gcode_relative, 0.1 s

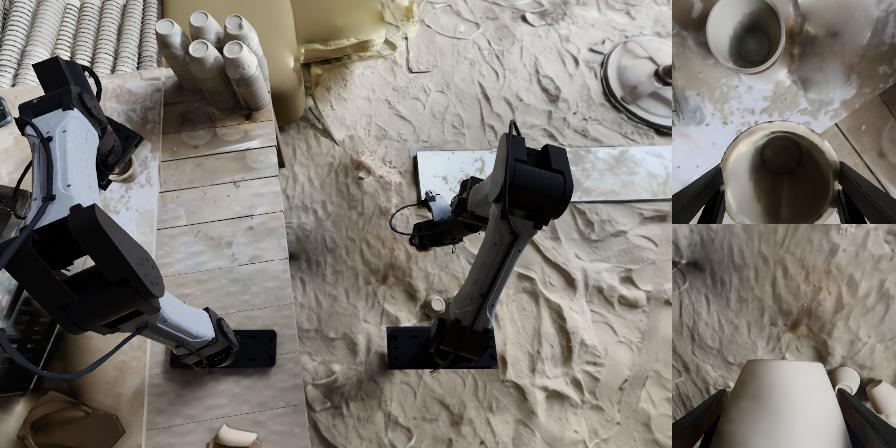R 270 -235 302, 4 35 -94, 23 -91 -33, 67. L 333 408 621, 16 30 -94, 88 -47 0, 68. Camera -4 -2 1294, 30 0 -95, -1 -100 0

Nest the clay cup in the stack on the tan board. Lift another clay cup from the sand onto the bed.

T1 G91 G1 X0.4 Y10.9 Z9.3 A1.2 B1.5 C-1.8 S64.0
T2 G91 G1 X0.6 Y6.6 Z1.0 A0.1 B0.2 C1.1 S65.6
